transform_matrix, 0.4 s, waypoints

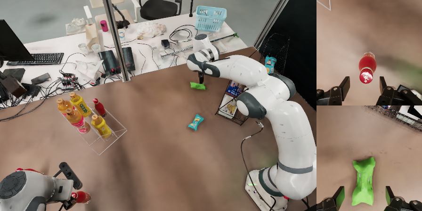R 727 -489 109, -8 -18 -98, -93 36 1, 73. L 232 403 208, -1 0 -100, -88 -48 0, 56. Camera 52 55 1047, 50 -17 -85, -31 -95 0
right matrix: -0.349 -0.934 -0.077 0.727 -0.917 0.357 -0.175 -0.489 0.191 0.010 -0.982 0.109; gripper: 0.073
left matrix: 0.476 -0.879 -0.005 0.232 -0.879 -0.476 0.002 0.403 -0.004 0.004 -1.000 0.208; gripper: 0.056

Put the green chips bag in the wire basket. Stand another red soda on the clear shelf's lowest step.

right matrix: -0.419 -0.905 -0.081 0.733 -0.888 0.426 -0.171 -0.496 0.189 0.000 -0.982 0.022; gripper: 0.072
left matrix: 0.476 -0.880 -0.006 0.235 -0.880 -0.476 0.001 0.399 -0.004 0.005 -1.000 0.171
